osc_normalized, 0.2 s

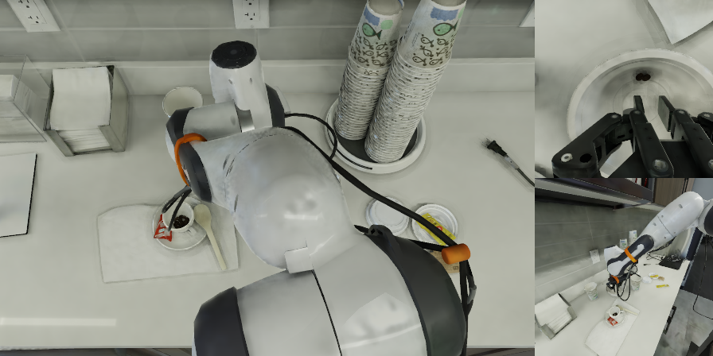R 655 275 38, -2 -2 -100, 24 97 -2, 24. Camera 204 157 893, 44 7 -89, 14 -99 -1

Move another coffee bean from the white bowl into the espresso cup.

[-0.005, -0.003, -0.057, 0.000, 0.000, 0.000, 0.45]
